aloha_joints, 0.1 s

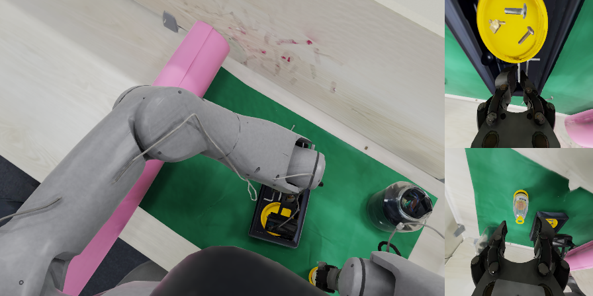R joints 46 -72 -67 -125 -116 -27 -17, 277 -166 139, 0 0 -100, -38 93 0, 55. L joints -4 -91 44 -67 88 -42 10, 406 20 20, 1 -5 -100, -30 95 -5, 3. Camera 175 44 1019, 23 15 -96, 56 -83 0
[-0.073, -1.581, 0.768, -1.171, 1.539, -0.739, 0.172, 0.03, 0.805, -1.260, -1.161, -2.188, -2.021, -0.471, -0.289, 0.45]

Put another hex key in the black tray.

[-0.090, -1.599, 0.801, -1.169, 1.507, -0.733, 0.174, 0.00, 0.805, -1.260, -1.161, -2.188, -2.021, -0.471, -0.289, 0.46]
